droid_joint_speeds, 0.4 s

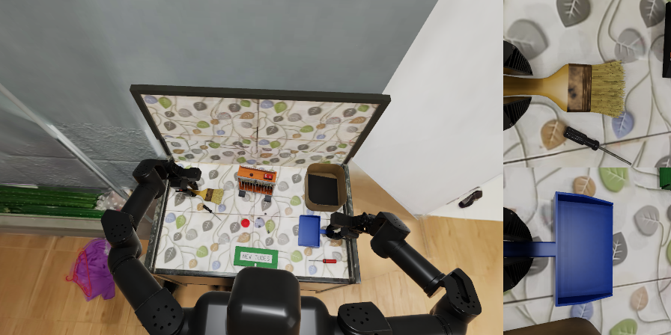R joints -49 -81 70 -113 -22 23 54, 368 -295 30, 3 42 -91, 100 -7 0, 18. L joints -75 48 -90 -58 15 -3 -71, 528 316 20, -5 -34 -94, -99 12 1, 24. Camera 51 26 1262, 44 2 -90, 5 -100 0

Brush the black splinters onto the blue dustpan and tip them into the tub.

[-0.08, -0.08, -0.06, -0.11, -0.06, 0.08, 0.08, 1.00, -0.15, 0.12, 0.02, -0.25, 0.02, 0.16, -0.12, 1.00]
